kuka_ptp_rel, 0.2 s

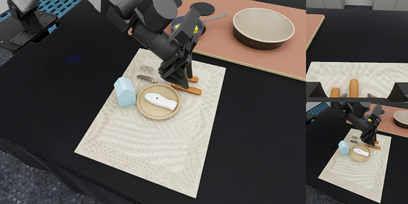R joints -9 146 127 -16 -10 -7, 662 -76 52, 83 5 -56, 6 -100 1, 38. Camera 731 -447 468, -25 52 -82, 92 40 -2

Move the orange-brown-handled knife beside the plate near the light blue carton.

PTP_REL {A1 0.12, A2 1.47, A3 0.96, A4 0.91, A5 0.01, A6 -0.05}
GRIP(37.7)
